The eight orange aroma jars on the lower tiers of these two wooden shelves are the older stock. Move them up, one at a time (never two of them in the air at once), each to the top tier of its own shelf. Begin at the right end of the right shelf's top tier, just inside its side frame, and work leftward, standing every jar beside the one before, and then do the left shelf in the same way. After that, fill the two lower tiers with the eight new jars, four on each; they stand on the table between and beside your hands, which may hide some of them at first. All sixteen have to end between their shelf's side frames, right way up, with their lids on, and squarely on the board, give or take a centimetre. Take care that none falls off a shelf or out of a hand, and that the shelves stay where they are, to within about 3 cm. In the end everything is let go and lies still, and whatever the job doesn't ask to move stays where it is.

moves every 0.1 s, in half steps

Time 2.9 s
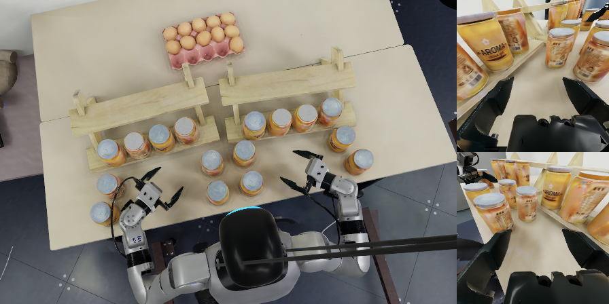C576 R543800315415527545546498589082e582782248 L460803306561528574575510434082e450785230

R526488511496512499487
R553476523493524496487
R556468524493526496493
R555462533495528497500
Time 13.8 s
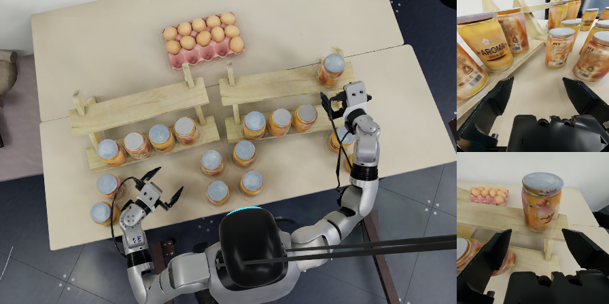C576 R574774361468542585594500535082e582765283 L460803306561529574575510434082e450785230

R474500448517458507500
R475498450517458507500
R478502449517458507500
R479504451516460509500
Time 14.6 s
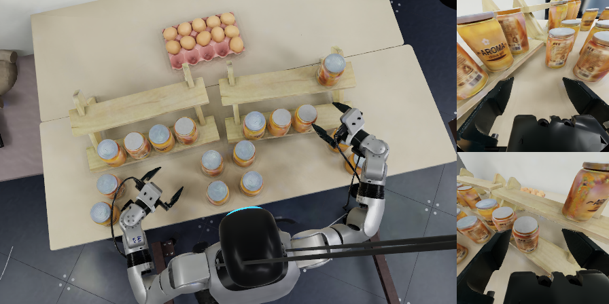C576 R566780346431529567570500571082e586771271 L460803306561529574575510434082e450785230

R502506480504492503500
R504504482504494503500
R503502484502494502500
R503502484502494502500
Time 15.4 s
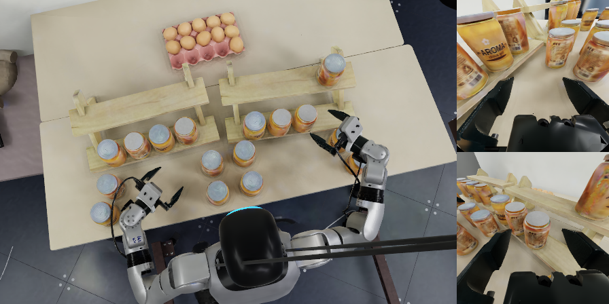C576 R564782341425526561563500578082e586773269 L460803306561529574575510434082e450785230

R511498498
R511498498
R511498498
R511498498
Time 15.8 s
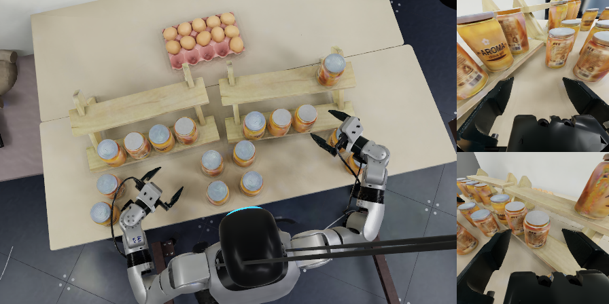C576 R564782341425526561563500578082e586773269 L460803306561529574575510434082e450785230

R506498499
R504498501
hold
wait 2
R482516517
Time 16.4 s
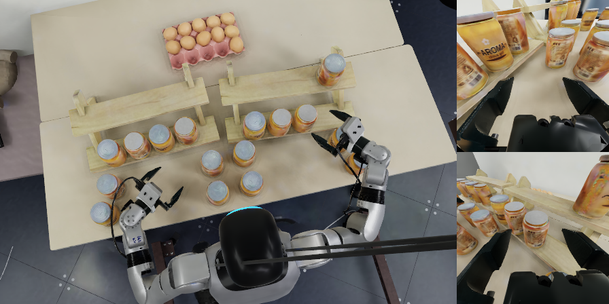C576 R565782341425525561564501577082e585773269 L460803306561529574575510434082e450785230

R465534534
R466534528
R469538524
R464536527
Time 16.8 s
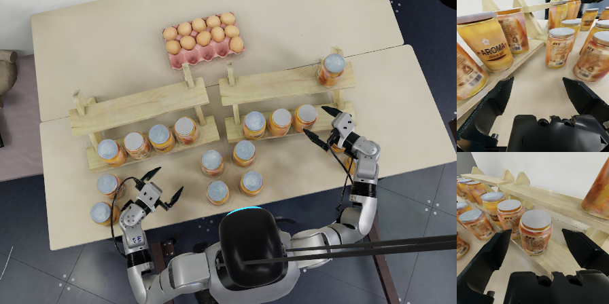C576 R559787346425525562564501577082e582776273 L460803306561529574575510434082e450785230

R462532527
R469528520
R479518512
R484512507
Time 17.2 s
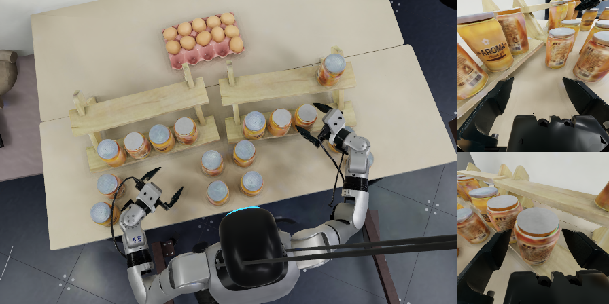C576 R556791350426526562564501577082e579777276 L460803306561529574575510434082e450785230

R489506504502498498460
R489502502502498500460
R489498502502498500460
R489498502502498500460
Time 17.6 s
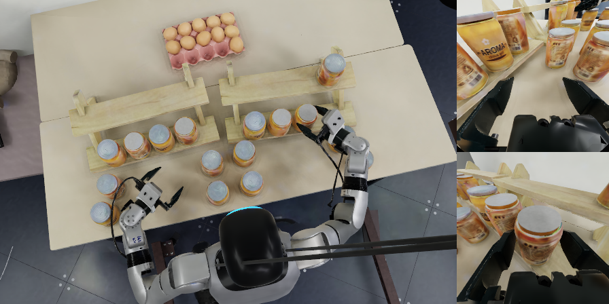C576 R556792350426526562564501577064e579778276 L460803306561529574575510434082e450785230

R491498502502498500460
R491498502502498500460
R492474500
R494450499
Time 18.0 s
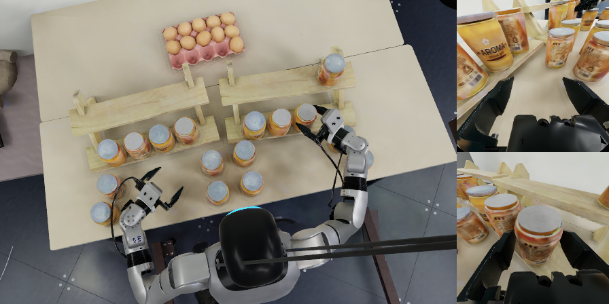C576 R555792350426526562564500577064e579778276 L460803306561529574575510434082e450785230

R494414499
R496388499
R496376499
R496374497
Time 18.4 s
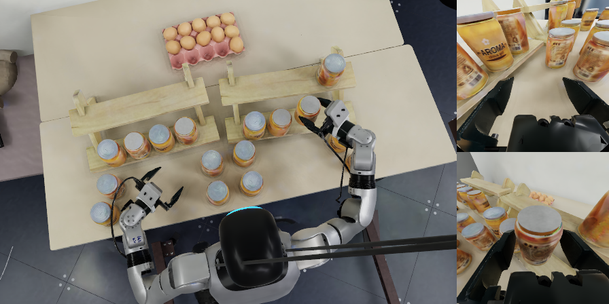C576 R555774350426528561564499577064e583771278 L460803306561529574575510434082e450785230

R498416498
R498460498
R498486498
R498484500
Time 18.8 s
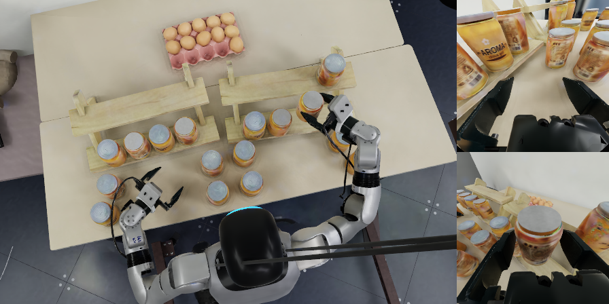C576 R555768350426528561564500577064e584767279 L460803306561529574575510434082e450785230

R498484500
R500484500
R500486500
R500490500
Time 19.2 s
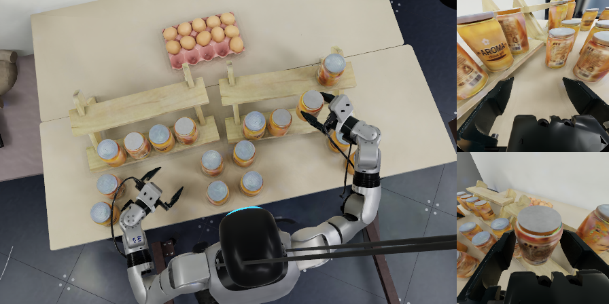C576 R554767350426526561564501577064e584767279 L460803306561529574575510434082e450785230

R500494500
hold
hold
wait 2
R496500528500508500490
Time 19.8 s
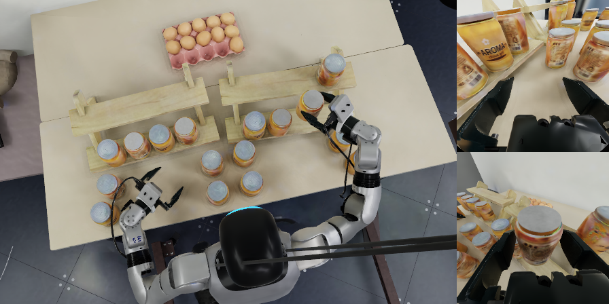C576 R554766350426525562564500577064e583767280 L460803306561529574575510434082e450785230

R493502556500516500490
R497514555496530499490
R503526537492540498490
R502518523494544499490
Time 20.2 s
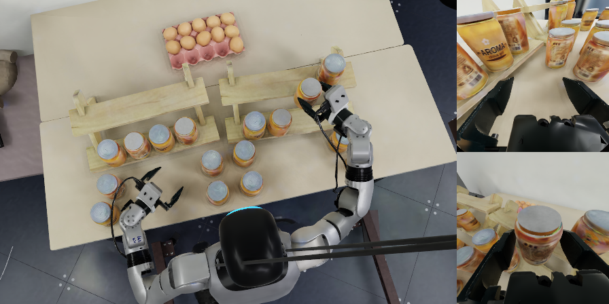C576 R553766359438525574577500564064e580768284 L460803306561529574575510434082e450785230

R498504520498544502490
R500504518498544500490
R500506518498542500490
R498502518498542498490
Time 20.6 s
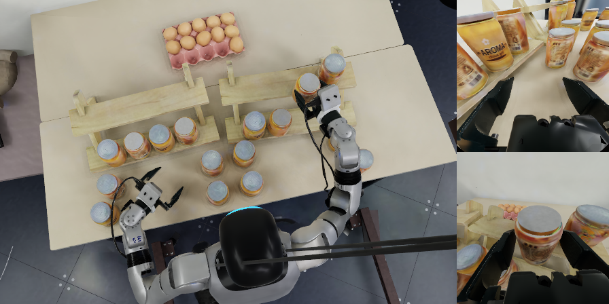C576 R553766362460525588591502541064e574773286 L460803306561529574575510434082e450785230

R500502520498544498490
R498504518498544498490
R502506519499544496490
R504504519499546496490
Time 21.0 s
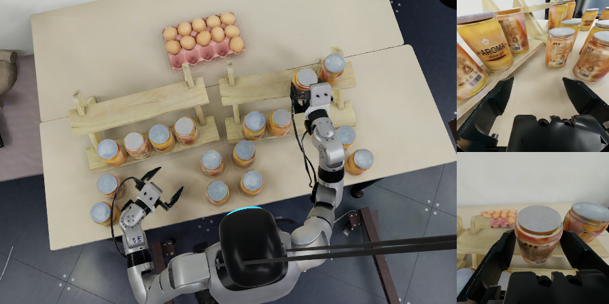C576 R552766365483525595599504517064e565777290 L460803306561529574575510434082e450785230

R504504519499546494490
R500504518499544494490
R498504520497544493490
R494504519497544493490
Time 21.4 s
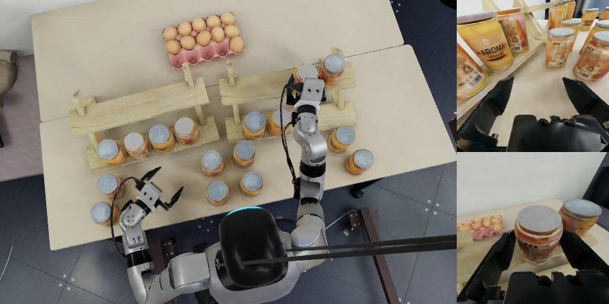C576 R552767369509527596599504489064e553777294 L460803306561529574575510434082e450785230

R492502519500542492490
R493500523502534490490
R491498527502526490490
R486496520502514490490
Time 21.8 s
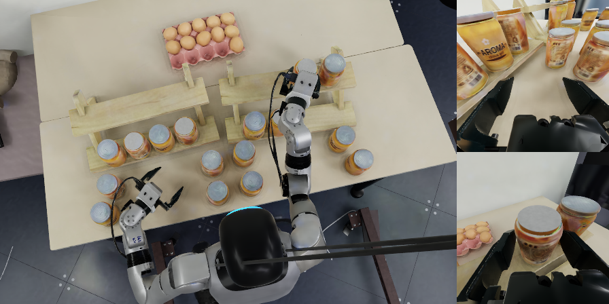C576 R553768373529528592595504469064e546775296 L460803306561529574575510434082e450785230

R484500509502504490490
R485504501502500490490
R484504501504498493490
R484508501502496492490
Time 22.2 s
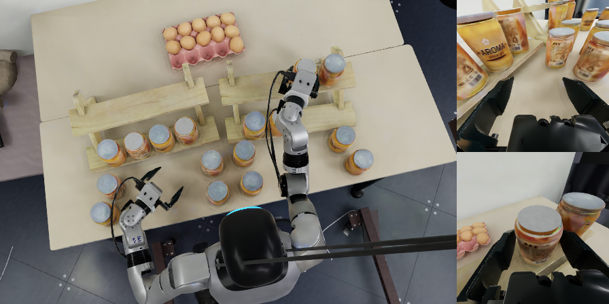C576 R553769373531528591594504466064e545775296 L460803306561529574575510434082e450785230

R490502500502498492514
R496502499500500492512
R502502498500500492509
R498504498498500491500
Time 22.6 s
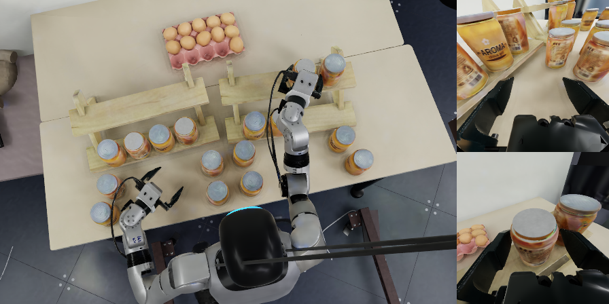C576 R554769373532526591594505466075e545775296 L460803306561529574575510434082e450785230

R492506498498498491500
R490506498498498491500
R490506498498498491500
R490506498498498491500
R490506498498498491500
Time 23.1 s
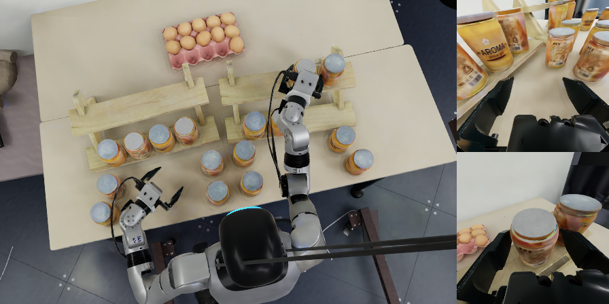C576 R554769374532526591594504466075e546775296 L460803306561529574575510434082e450785230

R490504498497498493500
R490502498
R494502499
R496500501
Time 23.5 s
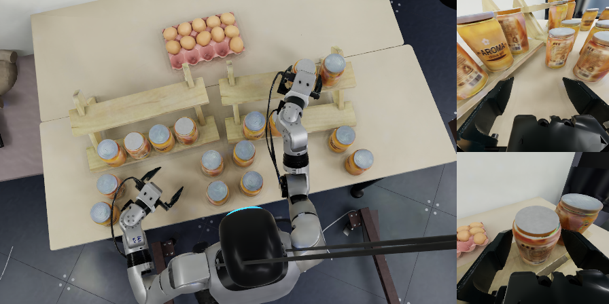C576 R553769373532526591594501466075e545776296 L460803306561529574575510434082e450785230

hold
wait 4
R489496471
R481494443
R475492424
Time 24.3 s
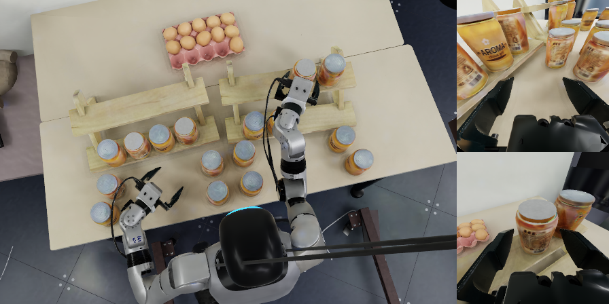C576 R551770367533526591594501466075e544779293 L460803306561529574575510434082e450785230

R484490448
R492498460502486500500
R495508462502474498500
R491514462504462499500
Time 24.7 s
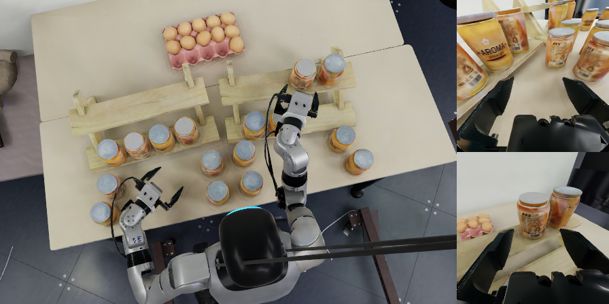C576 R550770359525525594597500474075e546784289 L460803306561529574575510434082e450785230

R491510465506458499500
R492512468506456501500
R492512468504454501500
R493512466504454503500
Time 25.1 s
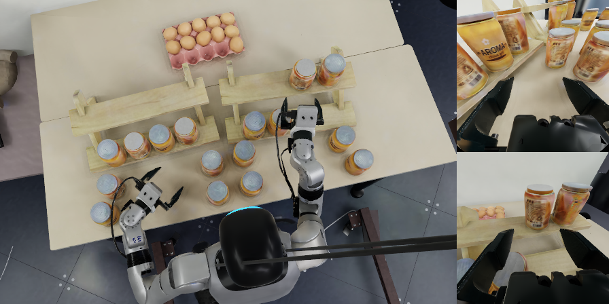C576 R550773354501522597600498500075e557788282 L460803306561529574575510434082e450785230

R495510466505454503500
R496508467507456505500
R498506467507456505500
R498504467507458505500
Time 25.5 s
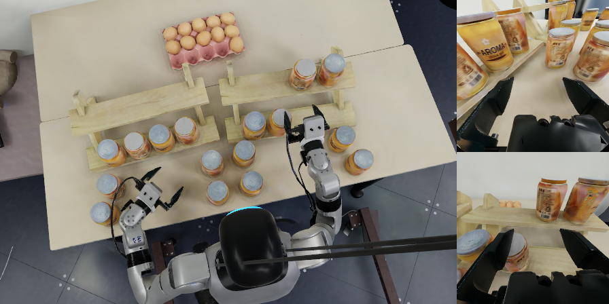C576 R549776348474520594596499527075e569789272 L460803306561529574575510434082e450785230

R502504468507458505500
R504506468507458507500
R506506469507460507500
R508504469507464505500
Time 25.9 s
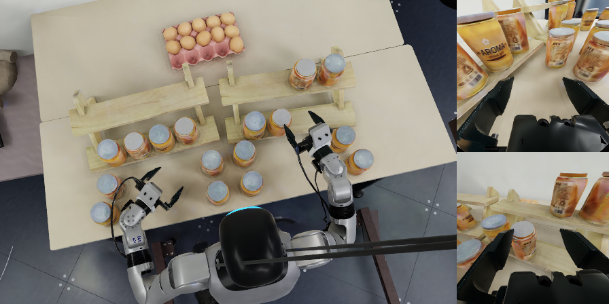C576 R548779342448517584585501552075e576787264 L460803306561529574575510434082e450785230

R511504474507470504500
R514502480505476503500
R511504488504484501500
R508504491504488501500
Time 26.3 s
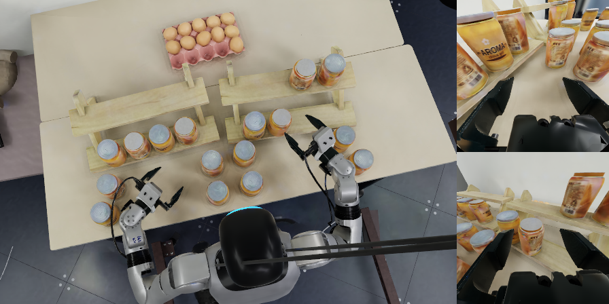C576 R547780339435513575575501566075e578785262 L460803306561529574575510434082e450785230

R504508493502490500500
R502510492500490500500
R504510493500490500500
R509506496
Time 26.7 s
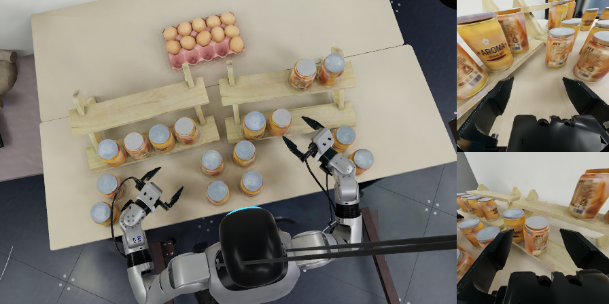C576 R545781337429512569570501572075e578785262 L460803306561529574575510434082e450785230

R511502498
R513498498
R512498500
R512498500
R512498500
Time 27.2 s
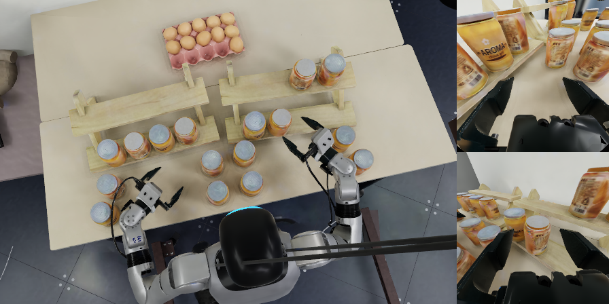C576 R545782337428512569569501572075e578785262 L460803306561529574575510434082e450785230

R512498500
R510498500
R506498501
hold
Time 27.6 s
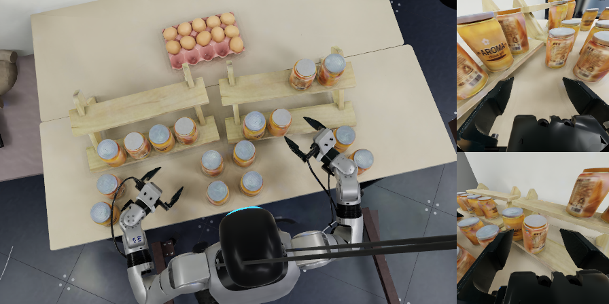C576 R547781337429512570570500571075e579785262 L460803306561529574575510434082e450785230

hold
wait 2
R482518517500502500507
R465534534500502500507
R466532528
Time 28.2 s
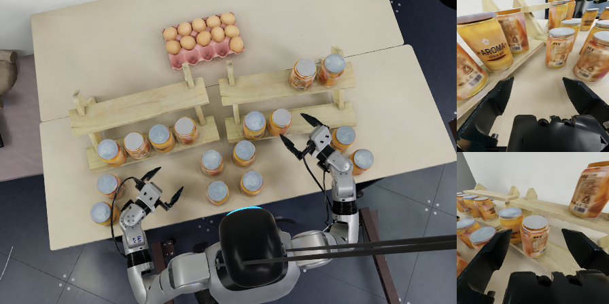C576 R544784341430511570571501571081e576786264 L460803306561529574575510434082e450785230

R468536526
R465536530
R464534529
R469528520
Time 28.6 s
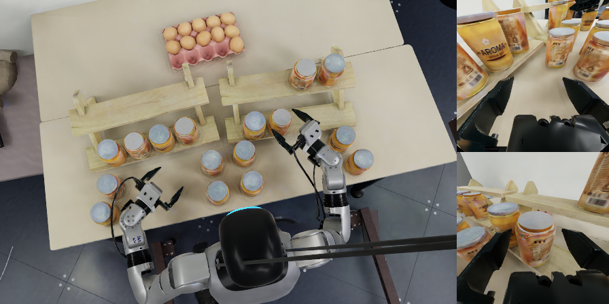C576 R539789346430512570571501570081e573788268 L460803306561529574575510434082e450785230

R479518512
R484510507
R487504504502496500460
R488500500502496500460
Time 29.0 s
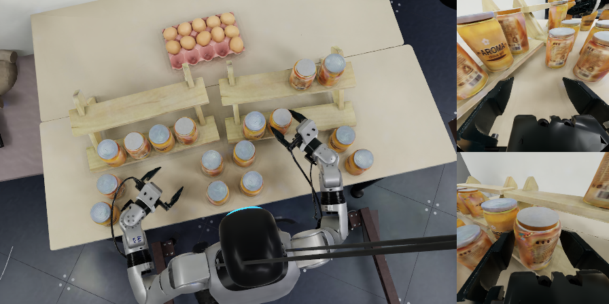C576 R538791347430512570571501571065e571788269 L460803306561529574575510434082e450785230

R490498500502498500460
R490498500500498500460
R490498500500498500460
R492498498500498500460
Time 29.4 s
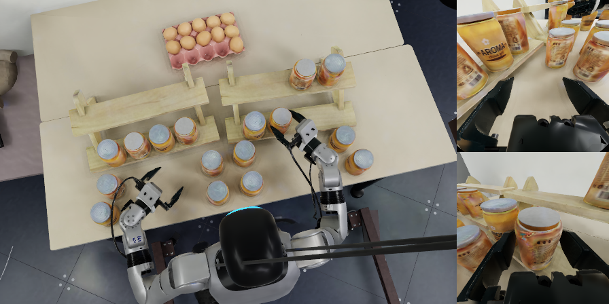C576 R537791347430512570571501571064e571788270 L460803306561529574575510434082e450785230

R494474499
R496450499
R498414500
R500384500505500505490
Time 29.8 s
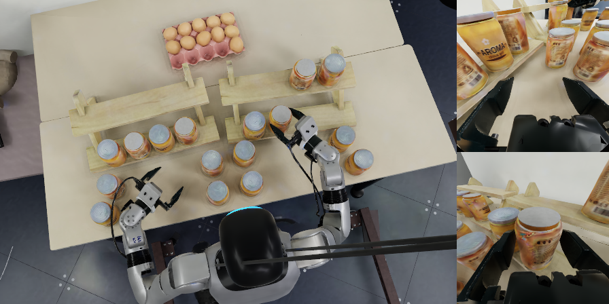C576 R537784347430515569570500571064e573786272 L460803306561529574575510434082e450785230

R500376498505500505490
R501380496
R502422498
R502462498
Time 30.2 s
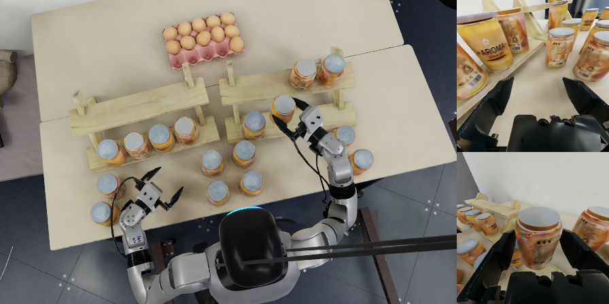C576 R536767347429514569570500571064e575780278 L460803306561529574575510434082e450785230

R504490499
R504486501
R504484501
R504486501
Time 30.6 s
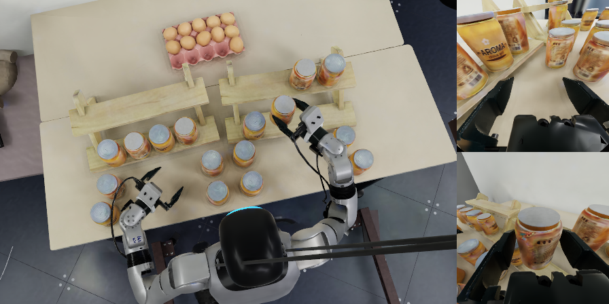C576 R536767347429514569570501571064e576780278 L460803306561529574575510434082e450785230

R502488500
R502492500
R500494500
R500496500
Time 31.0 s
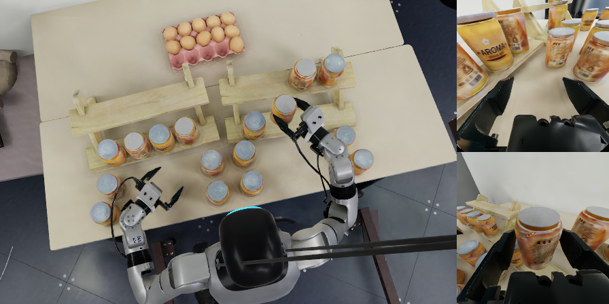C576 R537766347429513570570501571064e575780278 L460803306561529574575510434082e450785230

hold
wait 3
R494500529500508500490
R488500559500516500490
R490508561498530500490
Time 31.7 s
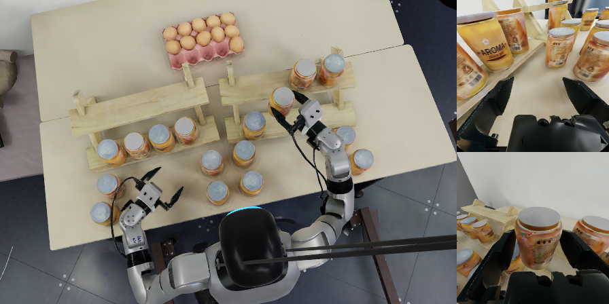C576 R535763353433509574574501567064e572780282 L460803306561529574575510434082e450785230

R495522544495540497490
R496518530495544497490
R495508525497544495490
R497506526499544496490
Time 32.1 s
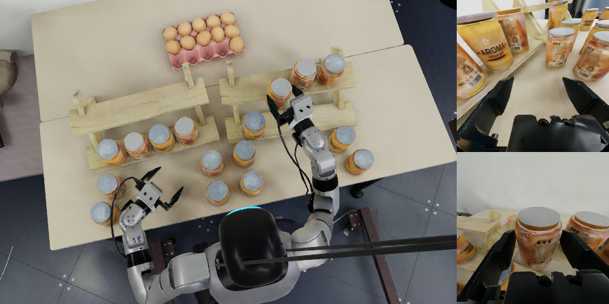C576 R534765358454510588589503546064e564783285 L460803306561529574575510434082e450785230

R495508525497544495490
R493508525499544496490
R493508525499542494490
R495508525499544494490
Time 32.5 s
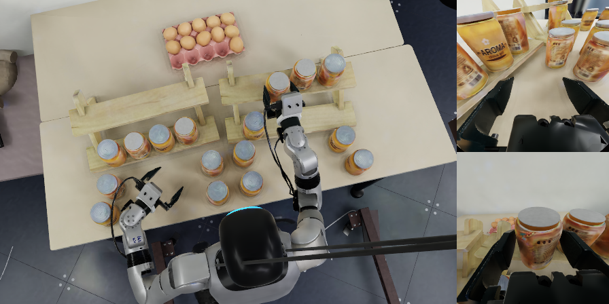C576 R533766363479512597598504520064e553784288 L460803306561529574575510434082e450785230

R493506525499544494490
R491502525499544494490
R489502522501542494490
R489502526501534494490
